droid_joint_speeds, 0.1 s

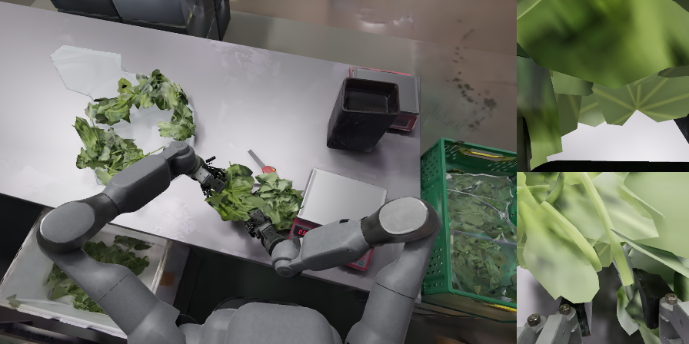R joints -131 -75 77 125 119 14 49, 419 111 38, 60 49 -64, 68 -73 8, 36. L joints -61 -42 109 -91 -32 -16 52, 509 224 47, 8 -36 -93, -81 52 -27, 70. Camera 103 37 1076, 43 5 -90, 12 -99 0

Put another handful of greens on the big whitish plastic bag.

[-0.06, -0.01, 0.06, -0.07, -0.01, -0.06, 0.01, 0.61, -0.01, 0.00, 0.00, -0.08, 0.01, 0.06, -0.03, 0.21]
